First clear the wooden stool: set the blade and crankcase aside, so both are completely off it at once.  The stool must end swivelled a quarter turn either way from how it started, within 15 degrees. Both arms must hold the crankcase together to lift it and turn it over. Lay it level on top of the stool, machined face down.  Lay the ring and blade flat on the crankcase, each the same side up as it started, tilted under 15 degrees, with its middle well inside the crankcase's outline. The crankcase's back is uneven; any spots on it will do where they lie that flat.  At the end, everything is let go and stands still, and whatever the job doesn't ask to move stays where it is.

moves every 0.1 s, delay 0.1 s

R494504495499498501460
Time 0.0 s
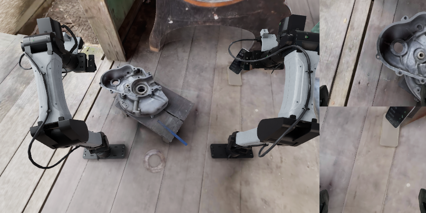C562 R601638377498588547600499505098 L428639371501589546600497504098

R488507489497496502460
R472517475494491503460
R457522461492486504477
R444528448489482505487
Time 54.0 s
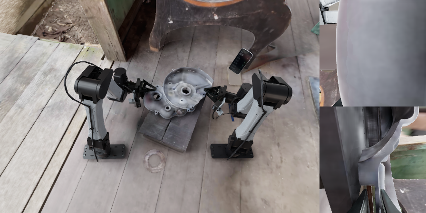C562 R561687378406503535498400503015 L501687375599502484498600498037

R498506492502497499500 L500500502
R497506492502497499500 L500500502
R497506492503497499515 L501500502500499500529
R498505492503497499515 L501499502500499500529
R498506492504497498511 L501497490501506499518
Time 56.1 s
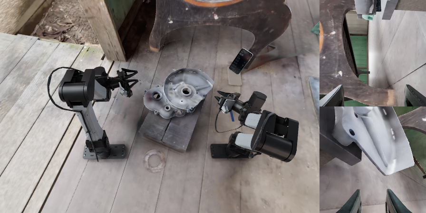C562 R578689374435527571529422556028 L474684398590509543496599487065

R523496506472522504500 L496480466439484483500
R523495506473522502500 L500491457432483482494
R524494506474522501500 L505501449428484482494
R524492507475522499500 L516509432428490486489
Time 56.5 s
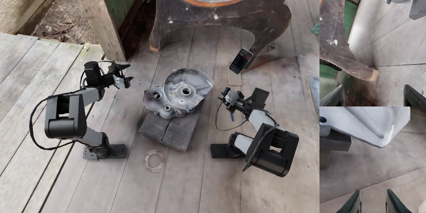C562 R583692373448549570555457572028 L469670392576524560515584447062

R523490507476521498500 L526513416430496489489
R523493507477521497500 L535519398433501494489
R525496506476522496500 L538521388436503498494
R526501505476523494500 L538517384442503504500
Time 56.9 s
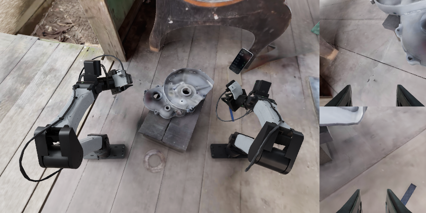C562 R588693370459571557576492564028 L472669373567556549527544414047

R527503505476524492500 L536511384447501509500
R528506506478524489500 L532509388455500514500
R529507507479524486500 L528509392461500518500
R530507509481523484500 L524516398470504519500
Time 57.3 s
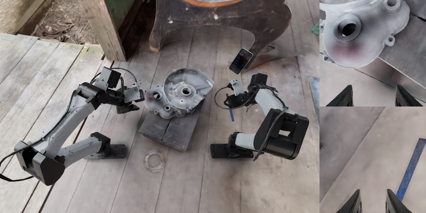C562 R593699366472590533592515537028 L482670340555581520519511403046

R530506510483522482500 L522521403477508519500
R528503513489517482500 L521526408484513517500
R525501515494513483500 L523528411488517515500
R519496519501505486500 L523535416491519513500
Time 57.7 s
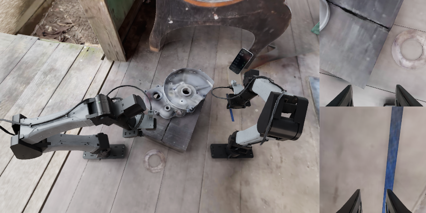C562 R599706361488599506599511505028 L488675311538592504501505400046

R515492522507499490500 L522539420493520511500
R511489525511494493500 L518547432493517507500
R509489528512491494500 L515551442492515504500
R507489529513490495500 L510550455490511502500
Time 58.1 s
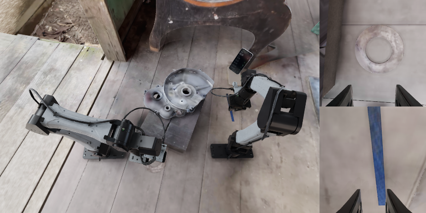C562 R601707359495600498600505493028 L493688291525597503478509403046

R506489530514489496500 L507545462488510501500
R505490527513489497500 L505529467487508500500
R504492523511489497500 L503518470487507500500
R503493517509490498500 L501510473487506501500
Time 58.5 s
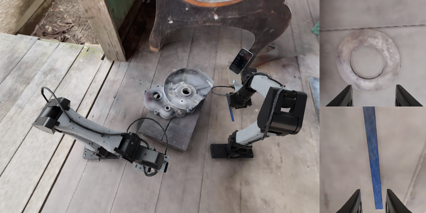C562 R602706363498600503600503495028 L495699287526597504475510404046

R502495512507492498500 L496509475487506503500
R501497507504494499500 L492509476488507505500
R500500503501497500500 L491510477488507506500
R500501500 L490510477488507507500
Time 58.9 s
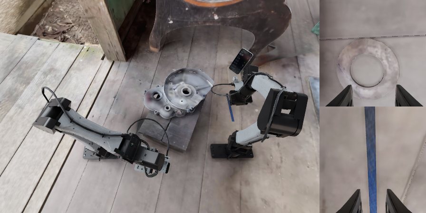C562 R603704367499600510600500502028 L497699286529596503475511404046

L490510477488507507500
R499501498 L490509477488507506500
R499501498 L491506479488506505500
R500502498 L494502481490505504500
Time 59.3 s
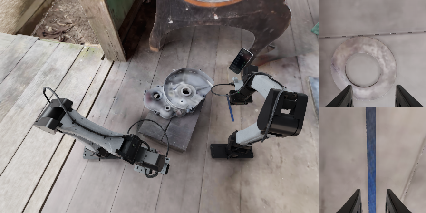C562 R603704367499599510600500504028 L496701285526596501473508404046

R500501498 L496500485491504503500
R500501498 L497500488493503502500
R500501498 L498499491495501501500
R500502498 L499499495497500501500
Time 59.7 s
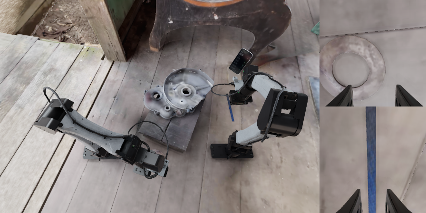C562 R603704367499599510600500504028 L494702281524597494470502405046

R500502498 L500499498
hold
hold
L501499501
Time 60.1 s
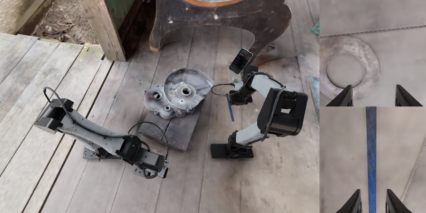C562 R603704367499600509600500504028 L494702280523597492469499405046

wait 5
R500504500 L501503501
R500508500 L501507500
R499517502 L501517500
R499526503 L502526500
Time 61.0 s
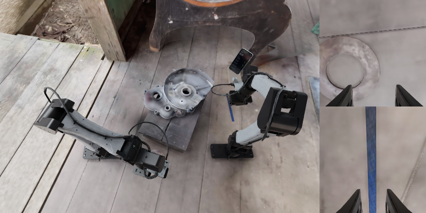C562 R603705367499600509600501503028 L494702280523597492469499405046

R499530503 L500532501
R499528504 L501532501
R500520506504499499500 L503524500499500497500
R500513507504499499500 L505517499499500496500
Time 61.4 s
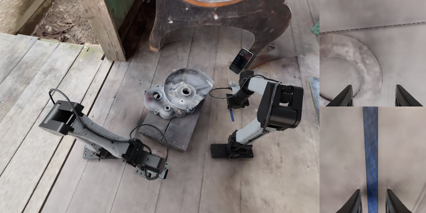C562 R603713366499600506600501502028 L494711280520598492469499405046

R499508506503499499500 L504509499499501496500
R499508504503499500500 L503506500
R499508504503499500500 L500505501
R499508504503499500500 L498505501
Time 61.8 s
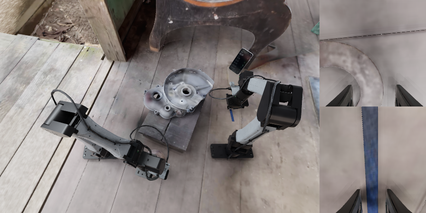C562 R603714366499600506600501502028 L495713279524597491469499405046

R499508504503499499500 L496505501
R499508504503499499500 L495506501
R499508504503499500500 L496505501
R499508504503499500500 L498503501
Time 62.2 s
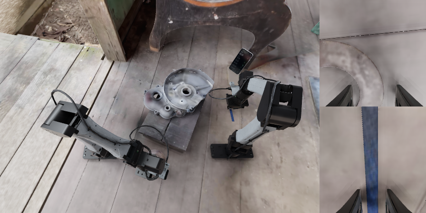C562 R603714366499600506600501502028 L495714280524597491469499405046

R499508504503498500500 L498502501
R499508504503498500500 L498502501
R499508504503499500500 L498502500
R499508504503499500500 L498502500
R499508504503499500500 L498502500
R499508504503499500500 L499502501
R499508504503499500500 L499502501
R499508504503498500500 L499502500
R499508504503499500500 L498502500
R499508504503499500480 L498502500500500501470
R499508504503499500480 L498502501500500501470
R499508503502498500491 L497502501500500501484
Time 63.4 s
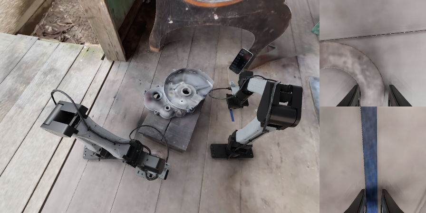C562 R603714367500600507600500502015 L496714280525596492469500405029

R499508501 L496502500500500502491
R499508501 L496502500500500502491
R499508501 L496502500500500502491
R499508501 L496502500
R499508501 L496502500
R499508501 L496502500
R499508501 L497502500
R499508501 L497502500
R499508501 L497502500
R499508501 L497502500
R499508501 L497502500
R499508501 L497502501
R499505501 L496498499
R499502501 L495494497
R498494501 L494478494
R497486501 L494462492500498501490
